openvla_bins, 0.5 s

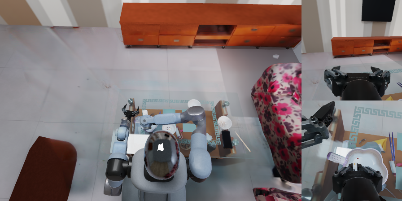R -48 206 1448, -6 20 98, 99 -12 8, 14. L -155 37 1391, 18 -69 70, 98 18 -8, 103. Camera 1384, 1 -48 -88

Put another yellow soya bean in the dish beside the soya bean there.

139 113 90 129 127 128 35 128 128 128 128 128 128 255
